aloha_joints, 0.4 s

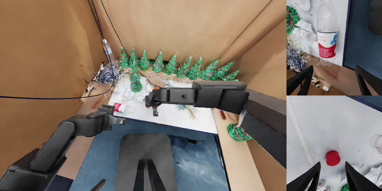R joints -51 20 93 -96 73 61 -29, 455 -19 39, 6 23 -97, -12 97 23, 47. L joints -10 -34 -13 130 0 -67 -70, 352 210 129, 47 -4 -88, -87 13 -47, 79. Torso joints 25. Base. Camera 217 27 592, 50 0 -87, 0 -100 0
[-0.179, -0.588, -0.223, 2.271, 0.003, -1.161, -1.216, 0.79, -0.882, 0.352, 1.621, -1.682, 1.272, 1.070, -0.507, 0.47, 0.025, 0.000, 0.000, 0.000]

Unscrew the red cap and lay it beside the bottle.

[-0.179, -0.588, -0.223, 2.272, 0.003, -1.161, -1.216, 0.80, -0.945, 0.481, 1.581, -1.934, 1.211, 1.210, -0.517, 0.48, 0.025, 0.000, 0.000, 0.000]
